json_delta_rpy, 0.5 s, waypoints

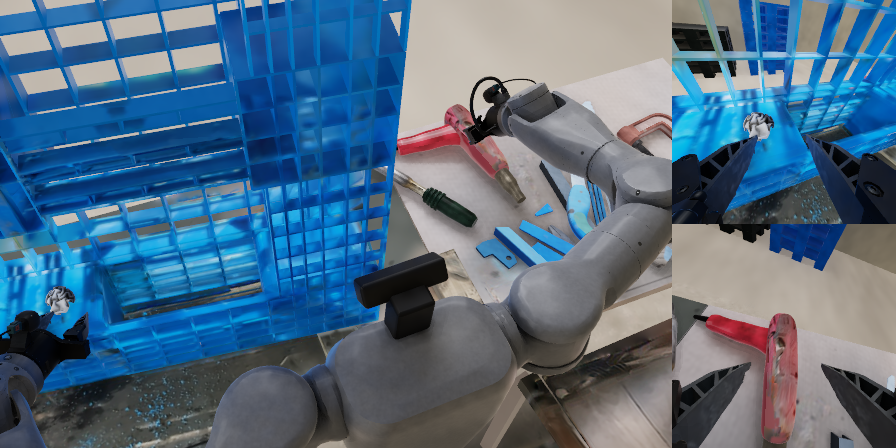R 574 -470 119, 64 -7 -77, 13 -97 20, 82. L 348 435 245, 76 -41 -51, -43 -90 7, 57. Camera -310 234 1276, 53 -21 -82, -37 -93 0

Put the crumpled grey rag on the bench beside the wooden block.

{"right": {"position": {"x": 0.1, "y": 0.0, "z": 0.1}, "rotation": {"roll": 0.0, "pitch": -0.1, "yaw": 0.0}}, "left": {"position": {"x": 26.5, "y": 24.2, "z": -0.9}, "rotation": {"roll": 4.5, "pitch": -0.1, "yaw": 2.5}, "grip": 0.67}}
